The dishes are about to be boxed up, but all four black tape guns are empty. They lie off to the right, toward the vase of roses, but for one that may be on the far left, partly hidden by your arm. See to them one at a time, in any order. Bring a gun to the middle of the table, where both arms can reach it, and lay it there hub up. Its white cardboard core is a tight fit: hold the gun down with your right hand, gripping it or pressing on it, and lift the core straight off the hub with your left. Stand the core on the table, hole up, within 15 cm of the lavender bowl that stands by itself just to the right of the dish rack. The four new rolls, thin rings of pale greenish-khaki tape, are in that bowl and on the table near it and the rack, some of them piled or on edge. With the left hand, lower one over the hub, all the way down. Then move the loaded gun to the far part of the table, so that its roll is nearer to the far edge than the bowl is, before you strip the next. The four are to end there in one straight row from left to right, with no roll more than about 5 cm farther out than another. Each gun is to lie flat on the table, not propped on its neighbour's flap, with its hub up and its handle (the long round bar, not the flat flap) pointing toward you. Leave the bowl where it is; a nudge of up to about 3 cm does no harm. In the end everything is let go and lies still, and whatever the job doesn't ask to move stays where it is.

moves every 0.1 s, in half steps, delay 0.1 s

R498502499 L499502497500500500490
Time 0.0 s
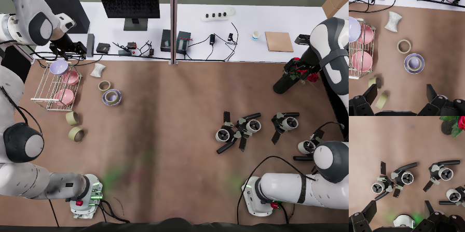C568 R648676371497599486600503496088e637627266 L377681405501600508600499507088e371630281

R496504498500502500500 L497504496500500500490
R487520495500512500464 L492518485500504500491
R478536490503520499464 L485528474500506500500
R458568484504538497466 L471552448500512500500
R440592472505550498484 L458570422500516500500
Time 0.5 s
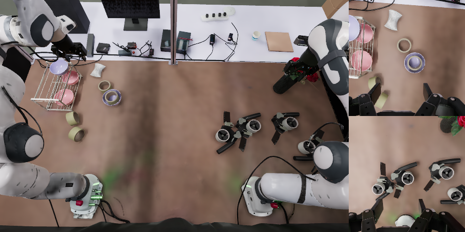C568 R647679372496599486600502491060e637627265 L377684404500600507600499506078e371629280

R419620456508566498500 L445590392500522500500
R406638442508578498500 L437606368500526500500
R400652432509586496500 L435618351501528498500
R400660425510590494500 L435624344501528498500
R401662426508594493500 L437628340501530498500
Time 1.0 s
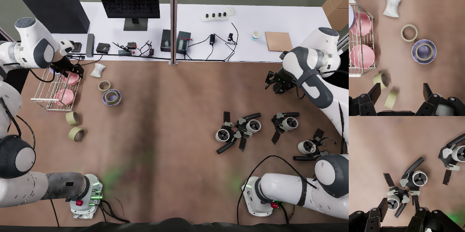C568 R632703369494599490586500449052e633625257 L365704389499600503600501493078e370626267

R403660427508594493500 L439626344502530496500
R406658430508594493500 L440626347502530496500
R407656436507594492500 L440624351504530497500
R410650440507592492500 L440622356503530499500
R413646446506590494500 L439620357504530502500
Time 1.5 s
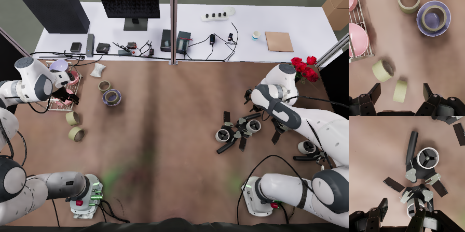C568 R613735359497600496542498409052e628625250 L352731363501600499597499476078e370624251

R422630455505580496500 L440612367504530502500
R432618465502572496500 L443604375505530503500
R452592479499554497500 L453582397505526503500
R467570489499540497500 L463564414505522503500
R484554500501526498500 L475542441505516503500
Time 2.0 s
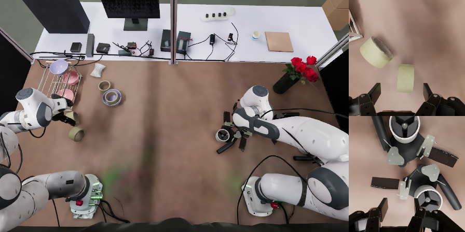C568 R598758350499600498497498400052e626625256 L341754341500600498592499462078e369625244

R495546504501516498500 L484528462505514503500
R504538505504508497500 L491522479507510504500
R507532504504504497500 L492522489505508503500
R505522503 L494518494505506503500
R504512502 L491514495504506502500
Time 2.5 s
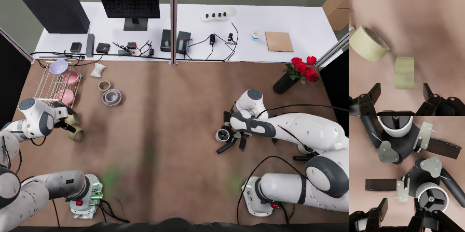C568 R597767350498600498489497401052e627626263 L340761334500600499591500458078e368625243

R504506502 L490510497504506502500
R504502502 L489506499502506501500
R505500503 L488504500
R504502500 L488504500
R504502500 L490504501
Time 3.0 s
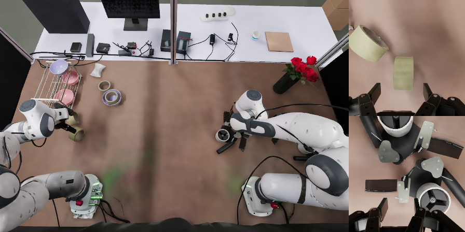C568 R597767351499600498488498401052e627627264 L340762334500600499590500457078e368625243

L491504500
L496502500
hold
hold
hold
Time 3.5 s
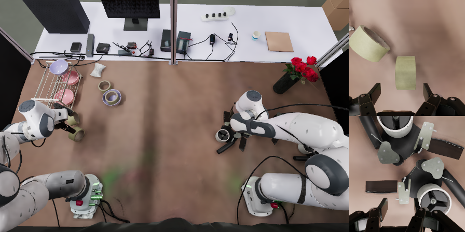C568 R597768351500600499488499401052e627627264 L339763334499600500589501455078e368625244

hold
R506500497 L503502499
R513502493 L505504498499498497500
R514512492 L506514497
R513520493 L507522499
R509534496 L506538501
R504546497 L506552501
R500558500 L506560501
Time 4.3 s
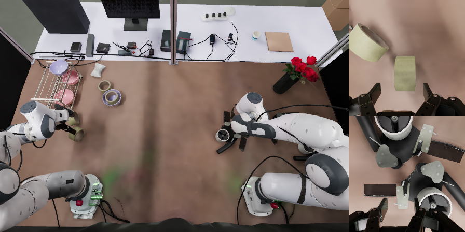C568 R599770350501600500488500401052e628627265 L339766334499600500589501455078e367625247

R497566501 L508564502
R497566501 L507554504
R501564503 L509544505
R501550503 L511528506
R502538505 L511514508
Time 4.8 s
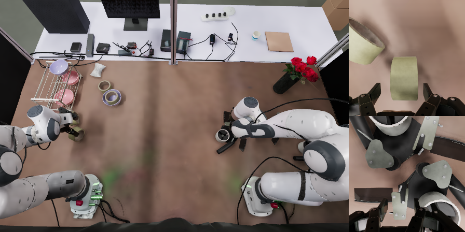C568 R599780349500600500488500401052e630629274 L338776333499600499589501455078e365625257

R499522506 L511504508
R498512508 L510498510
R497506510 L510496510501498494500
R499502511 L510496510501498494500
R499504511498502499460 L509496509500498496460
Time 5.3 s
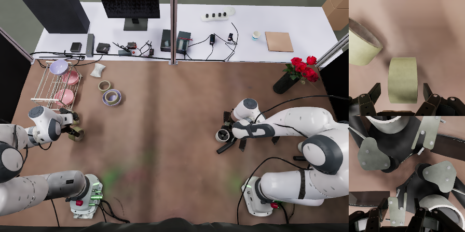C568 R599784348500600499488499401052e631631278 L339777333500600499589500455078e365625259

R500504509498502499460 L505498507499498497460
R499504506498502499460 L503498504498500499460
R498504504497500501468 L500500500498500499460
R498504499497500501470 L499500497498500499460
R498504499497500501470 L499500497498500499460
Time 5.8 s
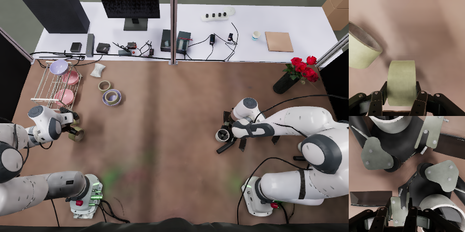C568 R599784350500600500487500401030e631631279 L340777334501600500590499456049e365625259

R499504497497500501470 L499500497497500501460
R499504497
R499504497
R499504497
R499504497
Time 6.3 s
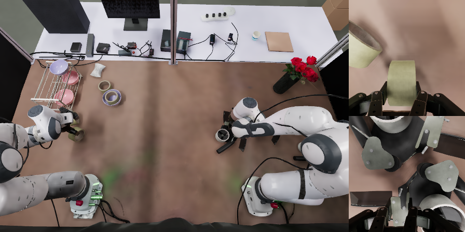C568 R599784350500600500487500401030e631631279 L340777334501600499590498456049e365625259

R499504497
R499504497
R499504497
R499504497
R500504496
R500504496
R500504496
R500504496
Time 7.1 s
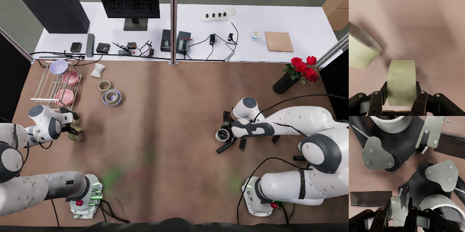C568 R599784350500600499487499401030e631631279 L340777334501600499589499455049e365625259

R500504496
R500504496
R500504496
R500504496
R500504496
R499494497 L500490500
R499486497 L502478501
R489454499497498501490 L515468510
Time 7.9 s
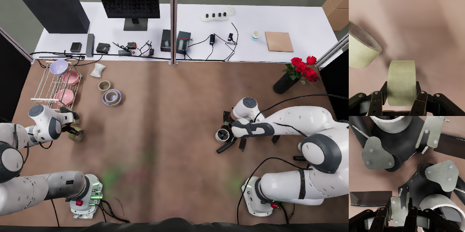C568 R599784350500600499487499401030e631631279 L340777334501600498590499456049e365625260

R478422502498492499490 L530456521
R446408512501482498490 L560460540505500503490
R422402521505474498490 L586464551509500505490
R386418529508462498490 L611472556513502514490
R357440532505452498490 L624480556517502523490
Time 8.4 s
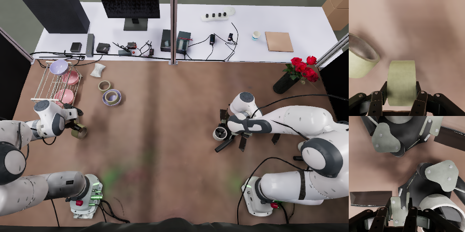C568 R590776352499600496494496400030e629631278 L347774339498600498590501456049e367625260

R329460541505444498490 L617486545526502537490
R310476552503438499490 L605492532531502544490
R297488560502436501490 L579500509533502552490
R290494568500436500490 L563506493536502556490
R288494571501436503490 L551510482537502561490
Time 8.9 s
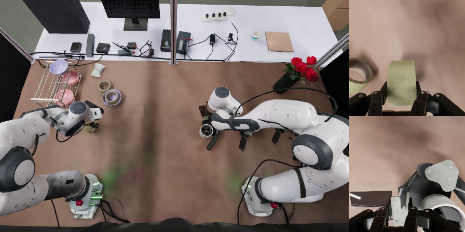C568 R553772358501600499533498406030e621638288 L367773347469594513584534458049e374625262

R286488575501434503490 L547510476539502567490
R292486576502436501490 L547508480538502568490
R300482575502438501490 L551506487537502566490e526524598
R325488571504446502490 L553512495530504550490
R344494565504452502490 L549522495518504537490
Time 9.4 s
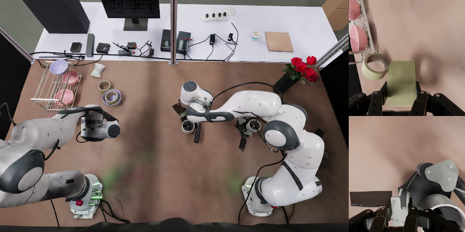C568 R516775367501600497566497425030e606657305 L374772342433567533560575471049e380627270

R385504556504464502490 L525534496506500522490
R416510550504472502490 L509538496501498514490
R448506540505482503490 L500534496498498508490
R472500535505488503490 L496526495497498505490
R486482529505492503490 L495516493
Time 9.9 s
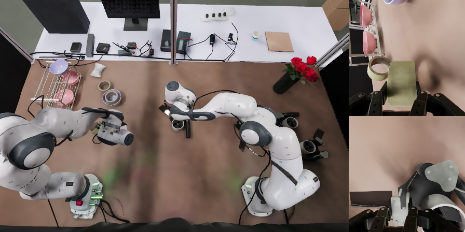C568 R501784371502600497577497436030e594673310 L378778342428559536553581475049e381632285

R492482523505492503490 L494506494
R494482519505494503490 L494500494
R495482518505494503490 L495500493
R495482518505494503490 L495500493
R495482518505494503490 L495500493
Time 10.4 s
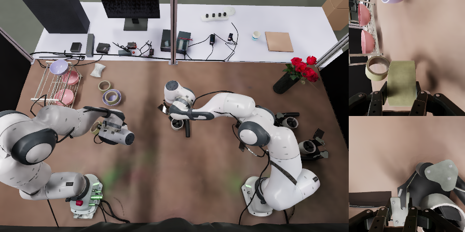C568 R500784372502600497577497436030e593675310 L378779342427559535553581475049e381634288

R495482518505494503490 L496500491
R495482518505494503490 L496500491
R495482518504494502490 L496500491
R494482515 L495500493
R494482511 L495500493
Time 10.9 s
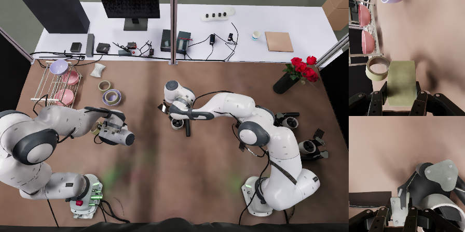C568 R500784373502600499578498438030e593675311 L378779342427558536552581475049e382634288

R495484504 L496500495
R496486498 L497498496
R498488495
R499490493
R500492491
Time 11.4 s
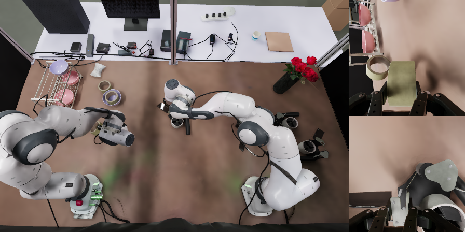C568 R499783375501600500579499438030e593676311 L377779341427558536552582474049e382634288

R500492491
R502492492
R506494494
R506496497
R507498495
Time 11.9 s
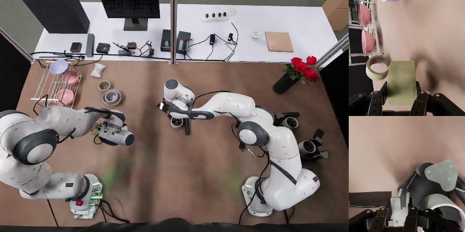C568 R498782375500600500579500439030e593676311 L377779341427558536552582474049e382634288

R507498495
R507500495
R506500494
R505500496
R504500497
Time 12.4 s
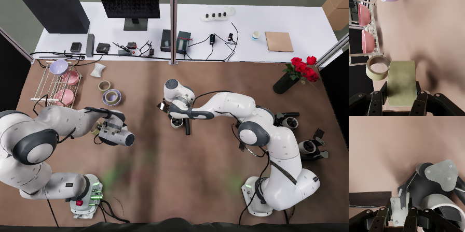C568 R499782374501600499579499439030e593675310 L377779341427558536552582474049e382634288

hold
hold
hold
hold
hold
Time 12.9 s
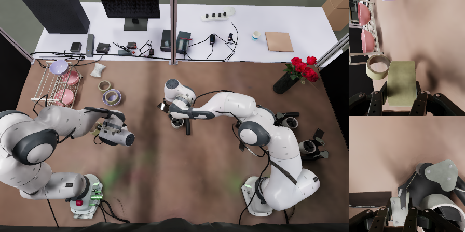C568 R500782374501600499579499439030e594675310 L377779341426558535552582474049e382634288

hold
hold
R498502499 L501498503500502500526
R498504499 L501498503500500500526
R498508499 L501498503500500500526
R498512499 L501500503500500500519
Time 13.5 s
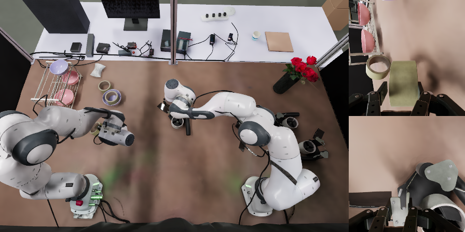C568 R500782374501600499579498439030e594675310 L377779341427558535552582474069e382634288

R497514501 L502498501500500500505
R496514503 L504498497
R497512505502502501518 L513490493
R496510507504502502518 L524484490
R496510507504502502518 L533476486
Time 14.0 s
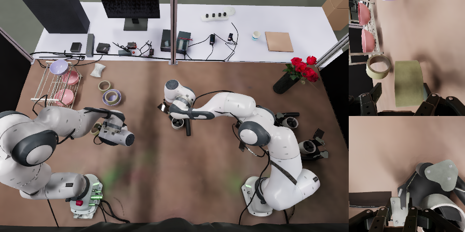C568 R500783373502600498579498439034e594675310 L378778340426558535552581474075e382633287

R495510509504502502511 L537470486
R496502507 L534468489501502498500
R496494507 L526468489498502495500
R498464504 L514468492495502484500
R499436502502498501500 L502468492490504476500
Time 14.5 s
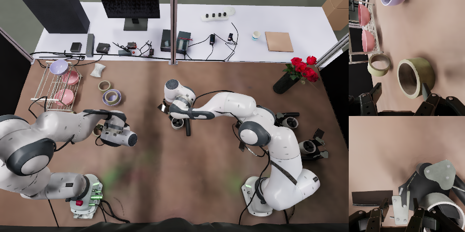C568 R500781374501600499579499438048e594673310 L385774337429562533555578472075e383630276

R508434489505494498500 L487458495485504465500
R521444475507488492500 L475448496481504455500
R537472452511478488500 L467440498480502448500
R551494439516472484500 L464434499481502447500
R563508430526462482514 L468438496481504447500
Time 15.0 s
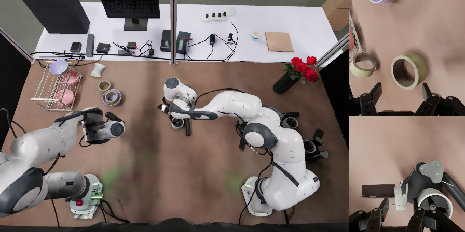C568 R501771371503600503581500441048e596666306 L384769336449583522573556461075e381625254

R571514425533456481514 L477448488480504446500
R581512419537452482512 L486458479475504445500
R584508416541454484500 L490466476472502446500
R585502414543454484500 L493474476473502453500
R582498412543452487500 L492480473472502460500
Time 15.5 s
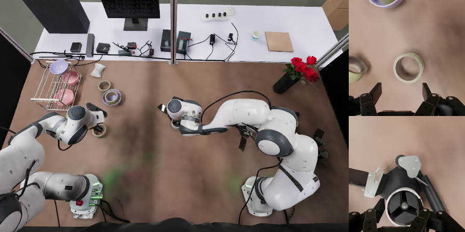C568 R514775355511596526594499466062e600650295 L378757337487599511587517454075e370627232

R574496415541454491500 L497488476474502472500
R566494417540456494500 L502490480478500481500
R553490431534462496500 L503496486482500490500
R541488441530466498500 L505500487484498496500
R522486460522472501500 L503502486485498499500
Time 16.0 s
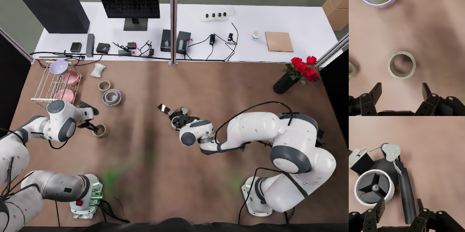C568 R528777340507587549599498490062e604639283 L377754335501600506588502452075e364628230

R508488473515478501500 L502504488487498500500
R495494488510484503500 L502504488487498500500
R486502497507488504500 L500504487487498500500
R481508501505490503500 L500504491488498500500
R478512502503492504500 L500504496490498501500
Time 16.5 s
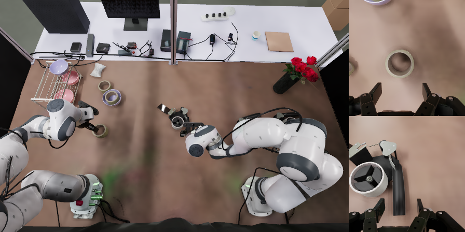C568 R532777337504584555600498496062e606636278 L378754334501600502588500452075e363627230

R475510500503492504500 L498506499495498502500
R473510499503492504500 L499508502
R471508498503492504500 L499510502
R471508498503492504500 L498510504
R473508499501492503500 L498508504
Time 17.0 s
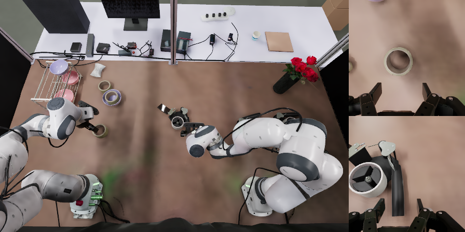C568 R532777337504583555600498496062e605636278 L378754333501600500588499452075e363627231

R473508499501492503500 L500504504
R477508501501494503500 L500500504
R480508503 L500498504
R484506505
R490504506
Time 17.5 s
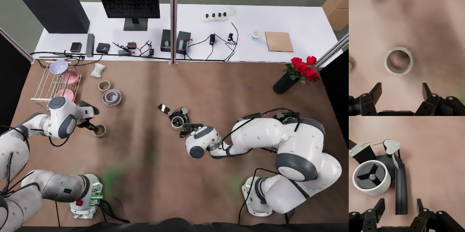C568 R530778336502583556600499499062e604637278 L378755333501600499588499453075e363627233

R494500503
R499498502
hold
hold
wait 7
R506498497501498498500 L502502496500502500513
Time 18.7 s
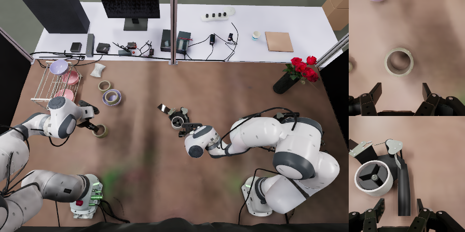C568 R529779337501583555600500499062e604638279 L378755334501600499588499453075e363627233

R509498496501496498500 L505502498500502500513
R509506496 L524504502500500500512
R510516499 L540504506
R510532503 L576510514
R508548507 L605516521
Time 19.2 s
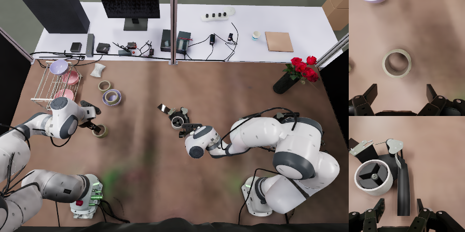C568 R529779337500583556600499501062e603638280 L381755334500600500588500453087e363627234

R504560509 L643524530
R500568509 L668530539
R494560511 L685534549494500499500
R489552512 L696538554491500500500
R487536511 L699542556491498500500
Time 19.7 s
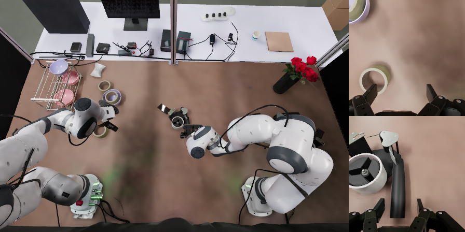C568 R531788338501583556600498501062e601641284 L411757338499600504588502452087e370625246

R486524508 L701544557490498497500
R487514507 L701544557490498497500
R488510505 L701544557490498497500
R491508504 L698544558491498500500
R492510502 L697544560493498501500
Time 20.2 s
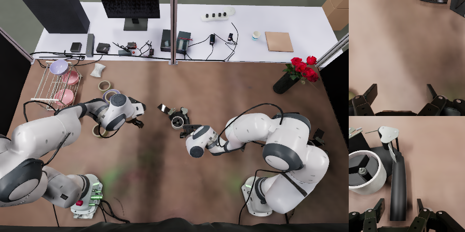C568 R531790338501583556600498501062e600643286 L444761344501600503588500452087e383627267

R492510502 L694544558492498502500
R495510502 L694544558491498504500
R496506503 L691544559491498504500
L690544560491498504500
L680544559494498503500
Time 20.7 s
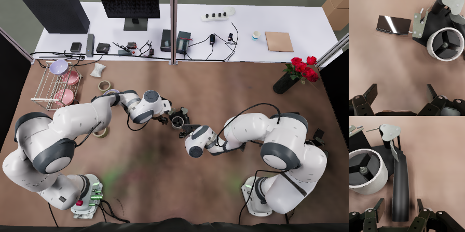C568 R530791339500583555600499501062e599644287 L481765351502600502588499452087e399638286

R502496501 L667544557494498503500
R502496501 L636546551494498503500
R504496500 L609546546493498505500
R503496499 L572550539494498506500e567594536
R503496499 L545552534495498504500e551578528
